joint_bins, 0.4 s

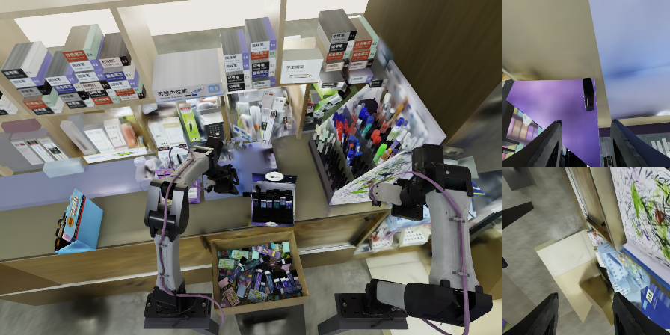R joints -11 75 89 -92 0 -86, 222 -351 283, 21 -4 -98, 95 -24 21, 40. L joints -13 121 94 -56 30 -101, 399 131 97, -1 -51 -86, 100 -7 3, 37. Camera -133 43 1016, 56 3 -83, 0 -100 -3

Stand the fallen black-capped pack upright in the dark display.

128 128 128 128 128 128 114 128 128 128 128 127 127 101
